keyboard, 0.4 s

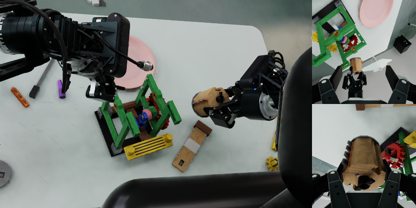R 335 677 396, -36 84 39, -60 11 -79, 61. L 87 567 383, 57 73 37, -3 -44 90, 83. Camera 857, 23 85 47, 96 -27 0

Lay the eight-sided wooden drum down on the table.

R> a40 r30 w7 i6 q8 j1 x16 L> d18 r11 w3 i4 e2 j2
